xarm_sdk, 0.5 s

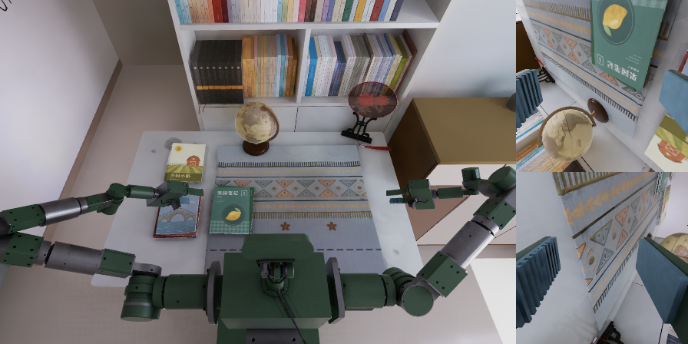R 422 -522 91, 22 81 -53, 14 52 84, 56. L 368 292 204, 29 -68 -67, 2 71 -71, 86. Camera -191 36 1191, 56 1 -83, 0 -100 -1
right.set_servo_cartesian([422.2, -522.3, 91.3, 122.3, 0.2, 164.8])
right.set_gripper_position(551)
left.set_servo_cartesian([368.3, 292.0, 204.1, -133.6, 12.9, -168.9])
left.set_gripper_position(849)

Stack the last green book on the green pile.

finish()
